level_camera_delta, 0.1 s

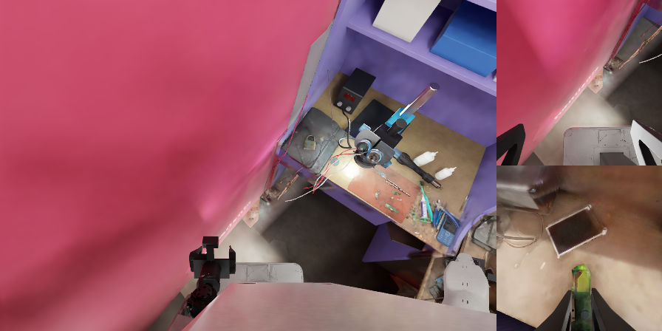R 816 962 -25, 71 70 -10, -28 16 -95, 16. L -103 831 52, 1 76 65, 100 0 -1, 89. Base. Camera 992, 0 92 38, 100 0 0

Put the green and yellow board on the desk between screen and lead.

R502503498499501500497 L500500500500500500500 B500500500
